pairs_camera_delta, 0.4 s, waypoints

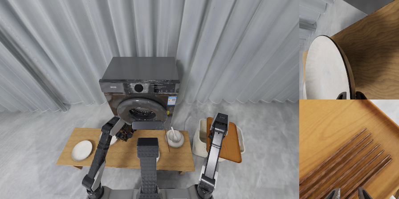R 544 340 998, 15 76 63, -84 43 -32, 17. L -293 356 1061, -67 37 65, 71 57 41, 7. Camera 1393, -3 -66 -75

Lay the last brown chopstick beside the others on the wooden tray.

R: position x=-25 y=-6 z=-5 rotation rx=-0.4 ry=-11.7 rz=-15.1 grip=+1 | L: position x=-11 y=+1 z=+11 rotation rx=+0.4 ry=-1.3 rz=-1.6 grip=-7
